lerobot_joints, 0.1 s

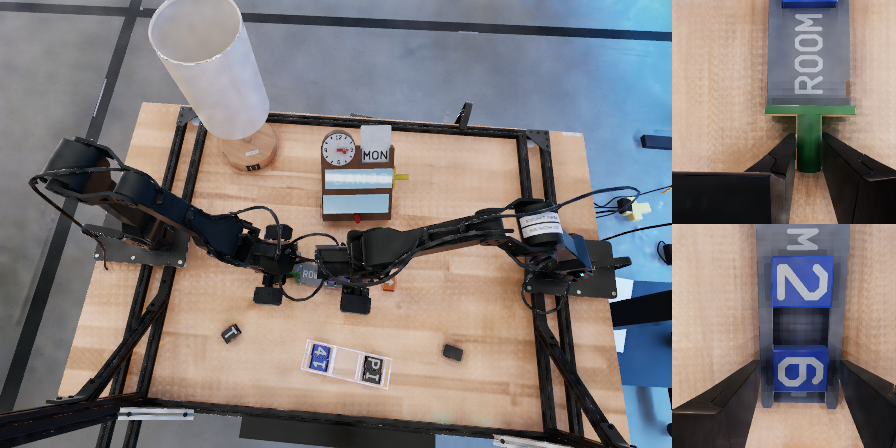R joints 8 130 97 -48 1 9, -57 0 25, 0 15 -99, 100 -3 0, 45. L joints -11 93 35 -8 -4 -9, -52 150 15, -1 -41 -91, -100 3 -1, 14. Camera -241 29 905, 34 2 -94, 7 -100 0
{"right_j1.pos": 7.6, "right_j2.pos": 129.9, "right_j3.pos": 96.7, "right_j4.pos": -47.7, "right_j5.pos": 1.2, "right_j6.pos": 9.2, "right_grip.pos": 56, "left_j1.pos": -11.0, "left_j2.pos": 92.9, "left_j3.pos": 35.4, "left_j4.pos": -7.7, "left_j5.pos": -4.4, "left_j6.pos": -8.9, "left_grip.pos": 17}

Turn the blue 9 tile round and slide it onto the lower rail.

{"right_j1.pos": 7.5, "right_j2.pos": 129.3, "right_j3.pos": 96.9, "right_j4.pos": -48.6, "right_j5.pos": 1.2, "right_j6.pos": 9.0, "right_grip.pos": 57, "left_j1.pos": -11.0, "left_j2.pos": 92.9, "left_j3.pos": 35.4, "left_j4.pos": -7.7, "left_j5.pos": -4.4, "left_j6.pos": -8.9, "left_grip.pos": 0}
